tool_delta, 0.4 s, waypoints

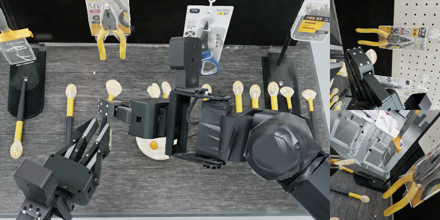R -76 658 351, -79 46 40, 61 66 43, 7. L -95 679 316, 42 5 91, 91 -5 -41, 19. Camera 875, 2 88 47, 100 -3 0

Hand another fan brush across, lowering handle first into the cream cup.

R506503490494503494493 L513496477499494500518
